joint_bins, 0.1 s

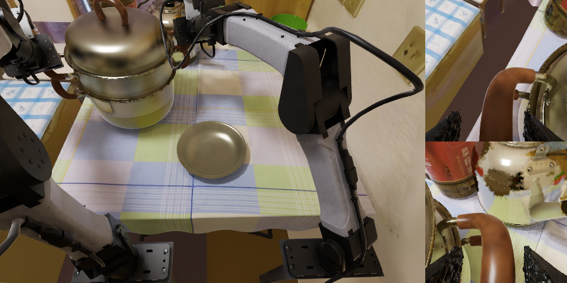R joints 30 134 126 -21 -1 7, 575 106 219, 75 45 -49, 45 -88 -12, 49. L joints 27 92 82 -33 0 -1, 408 441 233, 65 33 -68, 46 -89 1, 51. Camera -71 39 558, 59 -2 -81, -2 -100 1

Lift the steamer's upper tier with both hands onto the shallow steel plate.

128 127 128 128 129 131 19 128 128 129 128 128 127 24
